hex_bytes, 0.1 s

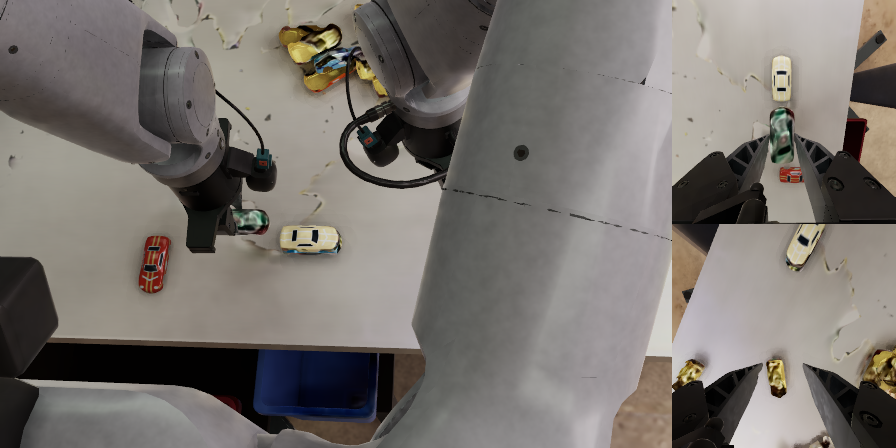R -18 788 391, 0 100 0, -44 0 90, 46. L -249 788 352, 0 100 1, -7 1 -100, 29. Camera 864, -15 91 39, 99 16 0

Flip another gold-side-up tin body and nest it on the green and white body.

75C7E38637F08047897227F3803801800800800AD0
